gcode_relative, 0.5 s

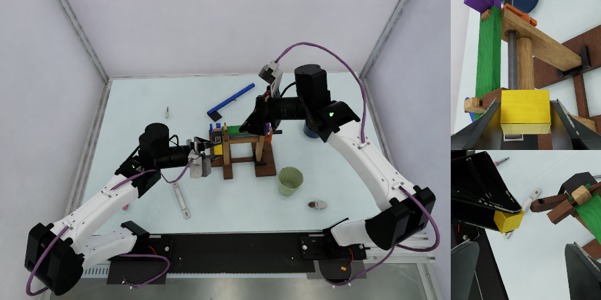R 270 -36 321, 25 91 -34, 79 -39 -47, 58. L 231 48 244, 21 -95 -21, -73 -1 -68, 30. Camera -185 7 961, 50 2 -87, 0 -100 -3

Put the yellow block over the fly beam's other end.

T1 G91 G1 X0.0 Y0.0 Z0.0 A0.0 B0.0 C0.0 S59.6
T2 G91 G1 X9.5 Y1.9 Z-9.9 A-0.4 B0.0 C-0.1 S0.0
